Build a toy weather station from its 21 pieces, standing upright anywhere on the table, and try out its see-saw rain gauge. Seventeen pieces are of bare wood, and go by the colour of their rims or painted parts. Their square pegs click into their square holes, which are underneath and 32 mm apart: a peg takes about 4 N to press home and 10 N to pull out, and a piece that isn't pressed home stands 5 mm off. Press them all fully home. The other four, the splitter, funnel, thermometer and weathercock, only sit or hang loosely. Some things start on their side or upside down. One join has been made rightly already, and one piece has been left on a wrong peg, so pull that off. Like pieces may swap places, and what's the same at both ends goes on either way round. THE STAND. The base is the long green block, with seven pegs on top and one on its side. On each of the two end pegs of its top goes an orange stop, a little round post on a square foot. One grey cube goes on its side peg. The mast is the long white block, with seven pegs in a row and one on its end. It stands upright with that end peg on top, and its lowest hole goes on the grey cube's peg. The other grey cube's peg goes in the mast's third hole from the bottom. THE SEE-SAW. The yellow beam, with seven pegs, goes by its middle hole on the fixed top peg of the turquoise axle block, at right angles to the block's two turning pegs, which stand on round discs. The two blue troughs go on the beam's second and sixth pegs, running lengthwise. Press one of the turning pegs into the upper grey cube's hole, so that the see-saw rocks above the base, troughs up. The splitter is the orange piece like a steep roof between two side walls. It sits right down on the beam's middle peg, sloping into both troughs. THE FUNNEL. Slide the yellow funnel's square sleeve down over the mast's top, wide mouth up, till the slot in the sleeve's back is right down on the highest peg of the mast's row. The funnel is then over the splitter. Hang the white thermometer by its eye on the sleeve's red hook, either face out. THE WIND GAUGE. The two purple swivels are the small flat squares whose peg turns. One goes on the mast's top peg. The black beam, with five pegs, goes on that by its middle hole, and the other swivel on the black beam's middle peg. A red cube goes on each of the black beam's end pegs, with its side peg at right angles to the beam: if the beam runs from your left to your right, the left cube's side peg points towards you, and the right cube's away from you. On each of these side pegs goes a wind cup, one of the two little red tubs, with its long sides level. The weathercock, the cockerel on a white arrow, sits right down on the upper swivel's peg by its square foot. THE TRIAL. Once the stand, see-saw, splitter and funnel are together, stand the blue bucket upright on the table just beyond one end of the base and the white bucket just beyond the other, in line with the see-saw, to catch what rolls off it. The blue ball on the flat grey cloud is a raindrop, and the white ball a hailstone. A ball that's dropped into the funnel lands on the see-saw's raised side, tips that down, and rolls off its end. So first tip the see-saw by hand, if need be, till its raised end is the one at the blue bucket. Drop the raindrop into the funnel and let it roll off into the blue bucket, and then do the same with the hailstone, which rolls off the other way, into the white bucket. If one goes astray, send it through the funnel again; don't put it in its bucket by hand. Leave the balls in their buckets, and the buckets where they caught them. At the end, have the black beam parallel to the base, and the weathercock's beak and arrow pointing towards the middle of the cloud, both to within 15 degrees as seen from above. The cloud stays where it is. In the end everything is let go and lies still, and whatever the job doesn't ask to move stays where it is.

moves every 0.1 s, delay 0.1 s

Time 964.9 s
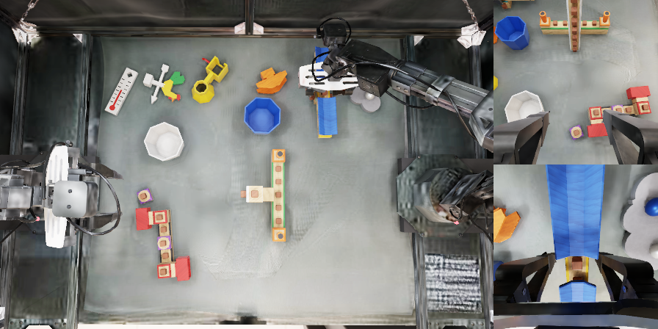C584 R550709316499600502400499500053 L446652252558581499502500600055

hold
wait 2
R497489503501500501500
R494480505503500502500
R493470507503500503500
